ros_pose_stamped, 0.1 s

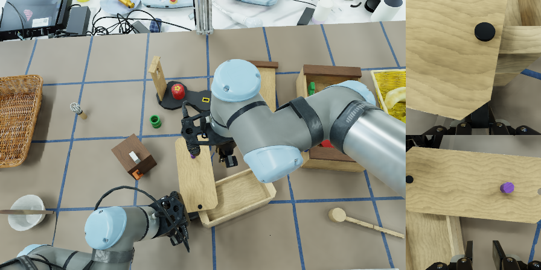R 412 -30 169, -3 6 -100, 98 22 -2, 26. L 271 79 21, 15 -43 -89, -95 -33 0, 17. Camera 174 -3 817, 41 3 -91, -3 -100 -4
right_pose: {position: {x: 0.4119, y: -0.0298, z: 0.1689}, orientation: {x: -0.626, y: -0.779, z: -0.014, w: 0.033}}
right_gripper: {position: 0.0262}
left_pose: {position: {x: 0.2708, y: 0.0792, z: 0.0214}, orientation: {x: 0.792, y: -0.564, z: 0.191, w: 0.134}}
left_gripper: {position: 0.0175}

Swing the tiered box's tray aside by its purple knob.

right_pose: {position: {x: 0.3677, y: -0.1144, z: 0.1743}, orientation: {x: -0.580, y: -0.810, z: -0.048, w: 0.069}}
right_gripper: {position: 0.0263}
left_pose: {position: {x: 0.2708, y: 0.0792, z: 0.0215}, orientation: {x: 0.792, y: -0.564, z: 0.191, w: 0.134}}
left_gripper: {position: 0.0000}
